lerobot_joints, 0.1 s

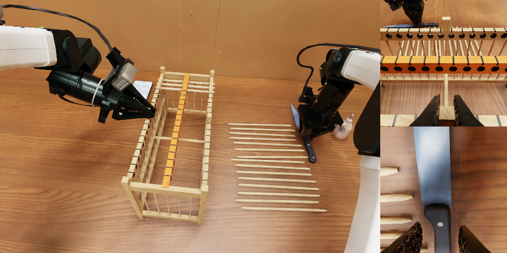R joints -13 141 118 -67 1 -13, 457 -364 24, -1 -1 -100, -2 -100 1, 31. L joints -3 110 83 -62 66 89, 352 79 187, -3 -91 -40, -100 4 0, 12. Camera 23 -31 523, 66 3 -75, 7 -100 2
{"right_j1.pos": -13.0, "right_j2.pos": 140.8, "right_j3.pos": 117.7, "right_j4.pos": -67.5, "right_j5.pos": 0.9, "right_j6.pos": -12.9, "right_grip.pos": 32, "left_j1.pos": -2.7, "left_j2.pos": 110.1, "left_j3.pos": 83.0, "left_j4.pos": -61.7, "left_j5.pos": 66.2, "left_j6.pos": 88.8, "left_grip.pos": 12}

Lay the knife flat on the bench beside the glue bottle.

{"right_j1.pos": -12.8, "right_j2.pos": 140.2, "right_j3.pos": 118.1, "right_j4.pos": -67.8, "right_j5.pos": 0.8, "right_j6.pos": -13.2, "right_grip.pos": 33, "left_j1.pos": -2.7, "left_j2.pos": 111.5, "left_j3.pos": 83.9, "left_j4.pos": -63.3, "left_j5.pos": 65.3, "left_j6.pos": 89.9, "left_grip.pos": 0}
